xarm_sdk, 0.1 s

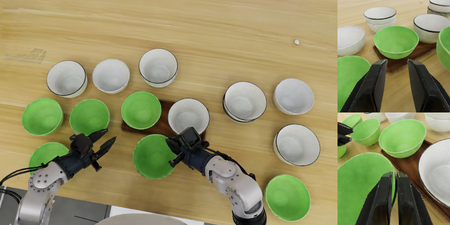R 250 -4 99, 43 73 -53, 74 -62 -26, 5. L 238 151 102, 77 -53 -36, -56 -83 0, 25. Camera 123 -20 693, 32 5 -95, 15 -99 0
right.set_servo_cartesian([249.6, -4.0, 98.9, -153.7, -54.0, 28.1])
right.set_gripper_position(52)
left.set_servo_cartesian([238.4, 150.7, 101.5, 179.5, -69.0, -33.8])
left.set_gripper_position(255)

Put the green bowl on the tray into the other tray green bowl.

right.set_servo_cartesian([249.6, -4.0, 99.1, -153.6, -54.0, 28.0])
right.set_gripper_position(0)
left.set_servo_cartesian([238.4, 150.8, 101.6, 179.5, -68.9, -33.8])
left.set_gripper_position(247)
